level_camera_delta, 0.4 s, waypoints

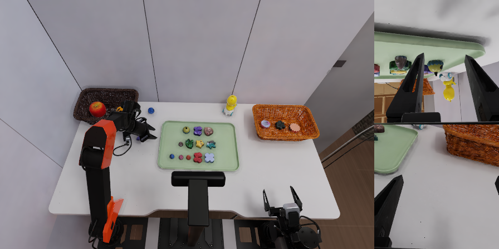R 353 775 232, -5 6 100, 98 -19 6, 94. L -146 851 527, 56 80 23, -33 -4 94, 42. Camera 900, 1 83 56, 100 -2 0

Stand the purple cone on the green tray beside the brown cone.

L403498486512495494501
